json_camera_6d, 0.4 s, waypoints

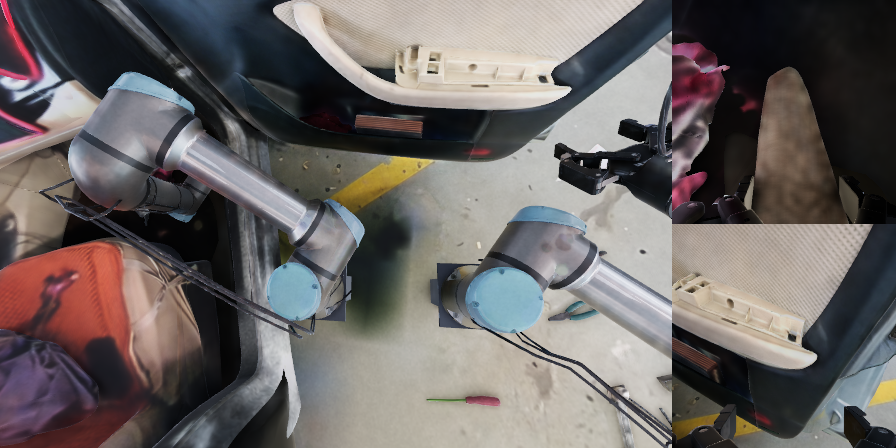R 385 -131 439, -8 -59 80, 93 -34 -16, 87. L -564 -314 1088, -35 -34 87, 79 -60 9, 72. Camera 1220, -18 -20 -96
{"right": {"position": [0.385, -0.131, 0.439], "rotation": [-0.363, -0.732, -0.576, 0.928, -0.338, -0.156], "gripper": 0.087}, "left": {"position": [-0.564, -0.314, 1.088], "rotation": [-0.495, -0.726, -0.478, 0.794, -0.601, 0.089], "gripper": 0.072}}

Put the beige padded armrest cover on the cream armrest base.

{"right": {"position": [0.385, -0.131, 0.439], "rotation": [-0.363, -0.732, -0.577, 0.928, -0.337, -0.156], "gripper": 0.087}, "left": {"position": [-0.560, -0.313, 1.082], "rotation": [-0.482, -0.725, -0.492, 0.800, -0.593, 0.090], "gripper": 0.050}}
